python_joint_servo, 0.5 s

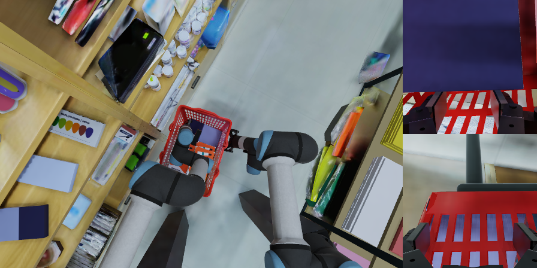R joints -199 26 74 -202 -52 109, 514 -180 -571, 35 53 -77, -83 55 1, 73. L joints -218 17 57 -178 -80 96, 642 30 -534, 30 -1 -95, -70 68 -23, 40. Camera 431 -7 889, 10 -3 -99, -27 -96 0
right.servo_j([-3.481, 0.460, 1.293, -3.519, -0.904, 1.895])
right.gripper.move(0.073)
left.servo_j([-3.806, 0.290, 0.991, -3.103, -1.398, 1.679])
left.gripper.move(0.040)

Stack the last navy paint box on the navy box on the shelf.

left.servo_j([-3.797, 0.281, 1.112, -3.425, -1.496, 1.615])
left.gripper.move(0.049)
